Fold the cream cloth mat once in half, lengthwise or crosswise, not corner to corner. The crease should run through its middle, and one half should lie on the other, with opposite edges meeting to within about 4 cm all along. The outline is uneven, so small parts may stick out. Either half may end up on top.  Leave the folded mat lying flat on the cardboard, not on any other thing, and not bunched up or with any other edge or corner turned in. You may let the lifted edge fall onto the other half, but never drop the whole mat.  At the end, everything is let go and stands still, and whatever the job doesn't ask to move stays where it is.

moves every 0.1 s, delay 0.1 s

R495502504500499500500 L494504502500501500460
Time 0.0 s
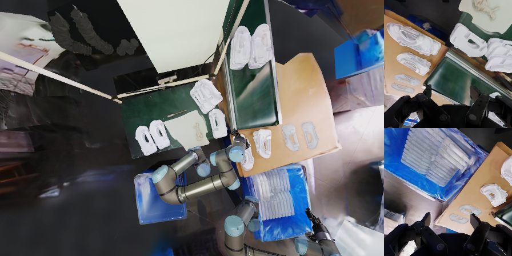C588 R707754111536588531432502574088 L587752246538587532433502574087

R490504509499497501500 L489507505500501501460
R475510522498494502500 L473517511499502502460
R464514530496491503500 L463523516498503502460
R451520541496489503500 L448533522497505503473
R447522545495487504500 L443535524498506503483
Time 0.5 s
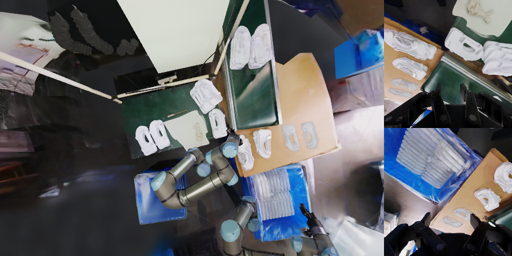C588 R697758119531590531427502568088 L577759250537588529435502576041

R443524549495486504500 L438539525498506504493
R443523549494486504500 L439539525498506504500
R443524549495486504500 L439539526497505504500
R443524549495486504500 L439539526497505504500
R443524548495486504500 L439539525497505504500
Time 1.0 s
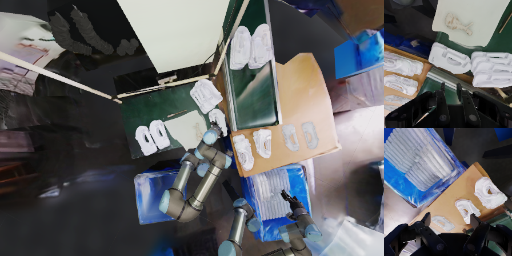C588 R672768141519594529414501550088 L550776262534591522442501582029

R443523548495486504500 L439539525497506504500
R443523549495486504500 L439539526497506504500
R444522549495486504500 L439538526498506504500
R443523549495487504500 L439538526498506504500
R443523549495487504500 L438538526498506504500
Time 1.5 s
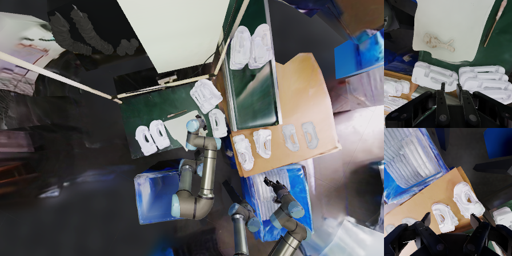C588 R647779163506597524405499530088 L522794273530594515450502586029

R443523549495486504500 L439538527497506504500
R443522549495486504500 L438537527498506504500
R443522549495486505500 L442541525498505503500
R442523549495486504500 L445545524499504503500
R443523549495486504500 L456549521
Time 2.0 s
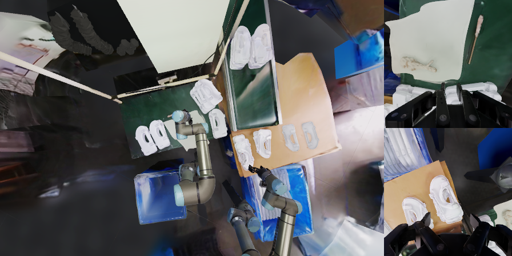C588 R621789185495598517401493510088 L495812285525596509458502590029

R442523549495486504500 L462550520
R443523549495486505500 L472543515
R442524548494486504500 L477536512
R443524548495486504500 L485521508
R442523548495486504500 L490515506
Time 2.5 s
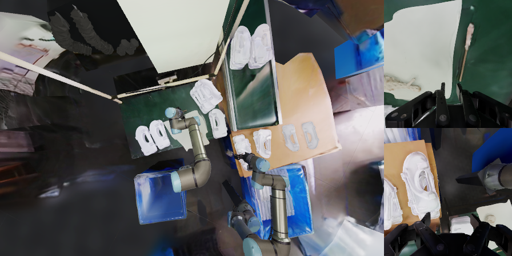C588 R596800207486599506402487489088 L481831292524597509459502591029

R442524547495487505500 L496506503
R442524546495487504500 L498502502
R440528537496491503500
R437530530498494501500
R434534521
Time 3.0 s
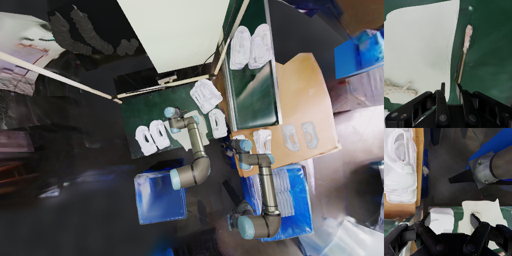C588 R570811227480598496406480472088 L479834293524597509459502591029

R432535521
R433535519
R432535520
R438534518
R443533516
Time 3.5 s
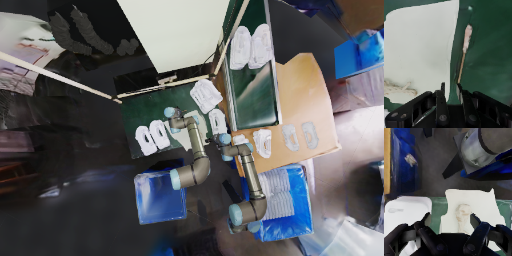C588 R540826237480598496407479471088 L479834293524597509459502591029

R456529513
R464525511
R477518507
R484512505
R493506502
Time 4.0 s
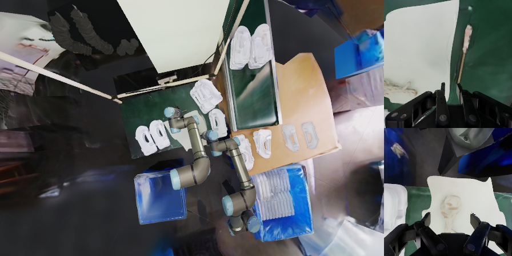C588 R522837242480598496407479471088 L479834293524597509459502591029

R497503501
hold
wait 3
R499505499500501500500 L501504500
R498509498 L502508500
R496519496500504500500 L504518500
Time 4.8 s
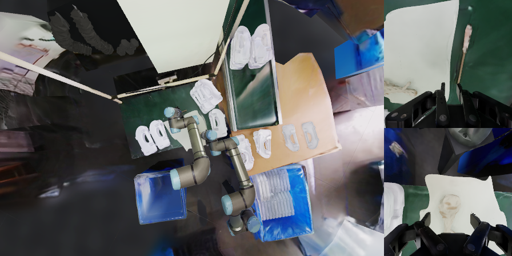C588 R521839242480598496406480472087 L479834293524597509459502591029

R495526495500505500500 L507525500
R495530494500506500500 L508530500
R495528495500505500500 L508531499
R496522496500504500500 L507529499
R496519496500503500500 L507526499
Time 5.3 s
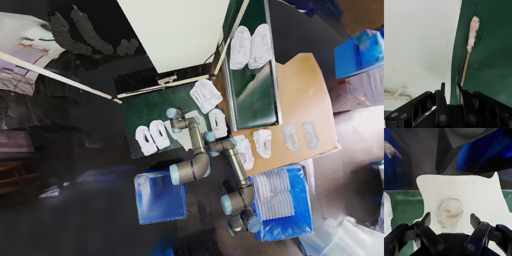C588 R519849240479598498405479478088 L481845294524597509459502591029

R498512497 L506520500499500499500
R498509498500502500500 L505517499
R499504499 L503512499
R500503499 L502508499
L502505499
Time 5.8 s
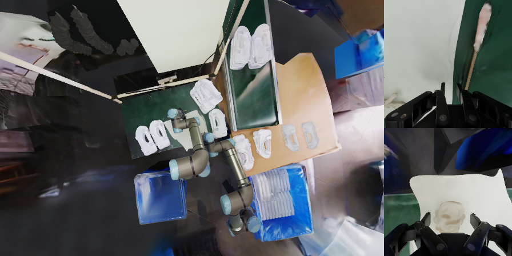C588 R518854239479598499404479481088 L483852294525596509459503591029

L502503499
L501502499
hold
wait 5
R500500500499499500460
R500500500499499500460 L500501500500500501500
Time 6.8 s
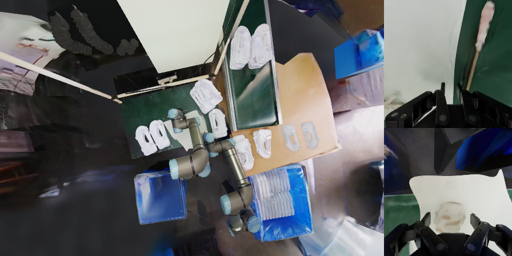C588 R518854239479598498404479481087 L483853293525596508459503591029

R500500500499499501460 L500502500
R500501500500500501460
R500500500500500500460 L500501500
R500499500500500500460
R500500500500500500460
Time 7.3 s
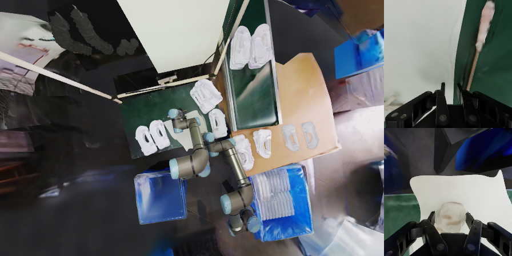C588 R518854239479598498404479481070 L483854293524597508459503591029

R500500500
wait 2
R500499500
R501498500
R501497500
R501496500
R501495501500500499490
R502495501 L500501500
R501494501
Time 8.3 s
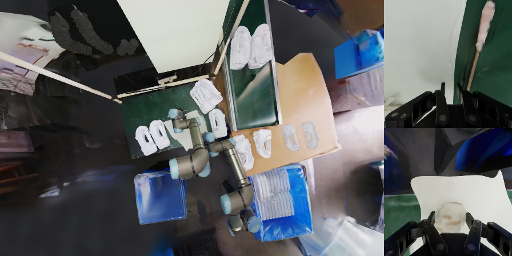C588 R519853239479598497404479481070 L483854293524597508459502591029

R500497500
R500496500 L500501500
R500496501
R500496501 L500502500
R500497501
R500499500
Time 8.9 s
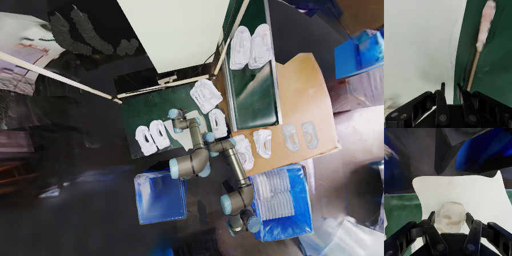C588 R519852239479598497404479481070 L483854293524597508459503591029

hold
hold
hold
hold
L500500500500500500471
L500500500501500499471
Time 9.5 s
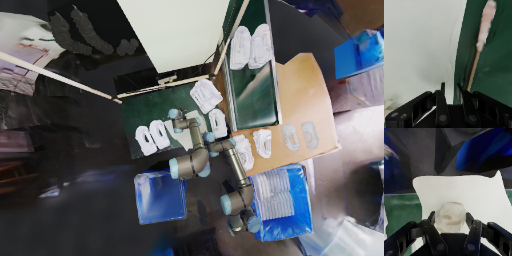C588 R519852239479598498404479481070 L483854293524597508459503591028

L500500500501500499471
L499500500500500500486
L499500500500500500491
L499500500500500500491
L500499501500500500491
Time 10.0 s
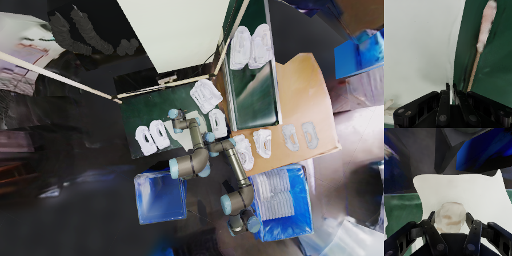C588 R519852239479598498404479481070 L483855293525597509459502591008

hold
L500498500
L501495501
L501489501
L500485501
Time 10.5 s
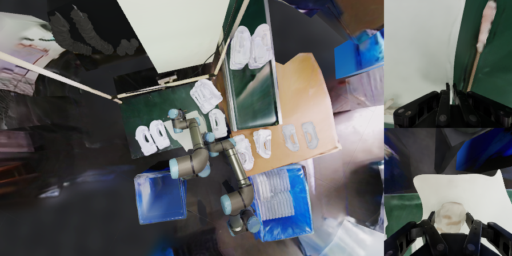C588 R519852239479598498404479481070 L483854293524597508459503591008

L500481501
L500480501
L500485501
L500493501
hold
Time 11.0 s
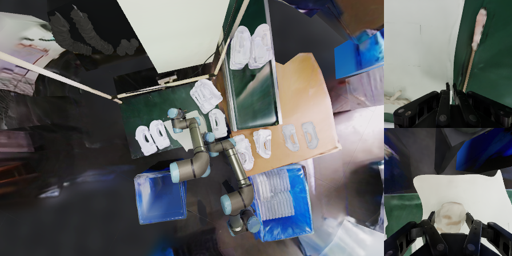C588 R519852239479598498404479481070 L483847293524597508459503591008

hold
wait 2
L499494502
L498490504
L494479508501500500491
L491471510
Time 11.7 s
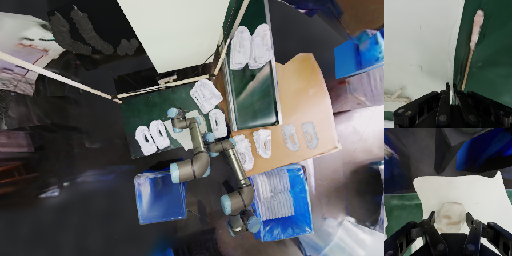C588 R519852239479598498404479481070 L483845294524597508459503591008

L487460513501499500491
L486455513
L486451513500497500491
L488450510500497500491
L492449507500496500491
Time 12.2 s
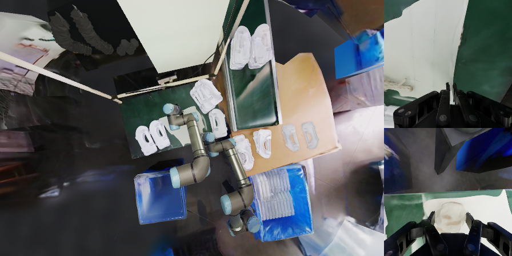C588 R519852239479598498404479481070 L478827300524597510457502590008

L494448504500496500491
L497453500500493500491
L499459497500490500491
L503472490500485500491
L505479486500482500491
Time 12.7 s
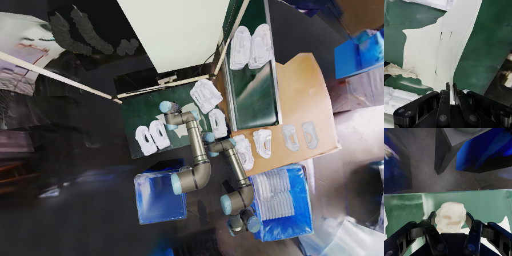C588 R519852239479598498404479481070 L476806301523596512447502585008

L507487483500481500491
L507487484500481500491
L505491482500481500491
L502493481500480500491
L499497480500480500491
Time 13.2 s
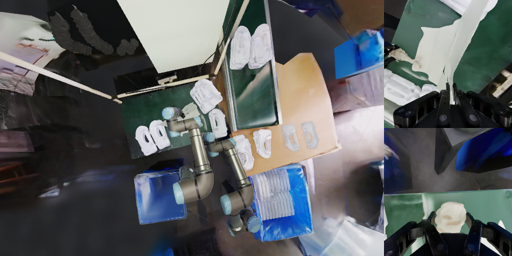C588 R519852239479598498404479481070 L478800293519596519425502566008

L498497480500480500491
L497498480500481500491
L496498481500481500491
L494500482500481500491
L493501483499480500491
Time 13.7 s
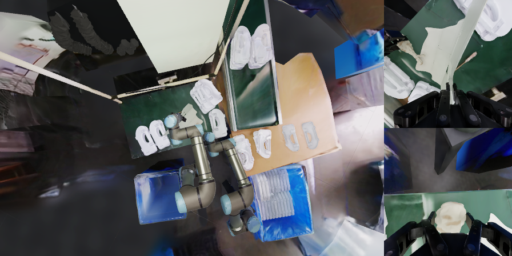C588 R519852239479598498404479481070 L477798285512596524408502540008

L491501482499480500491
L490500481500480500491
L489501479500480500491
L487501478500480500491
L486501477500480500491
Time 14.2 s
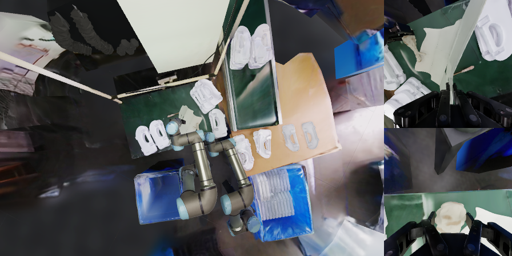C588 R519852239479598498404479481070 L473798277504596526400502510008

L485500477500481500491
L485501478500481500491
L485501478499480500491
L486502475500480500491
L486501472500480500491
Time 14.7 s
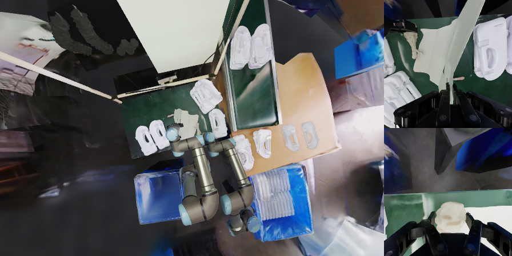C588 R519852239479598498404479481070 L466798267496596526402502479008

L486501469500481500491
L487500468499480500491
L487501469499480500491
L487501471500480500491
L482499476500485500491
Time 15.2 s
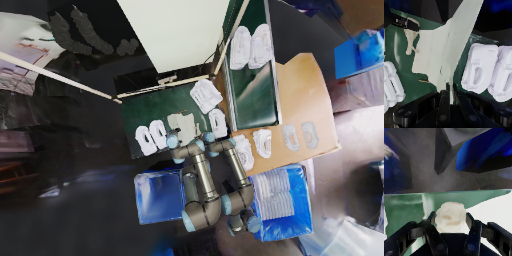C588 R519852239479598498404479481070 L460798254489596524413502450008

L478497478500490500491
L473495482499497500491
L473493485500501500491
L476493489
L480495491500502500491
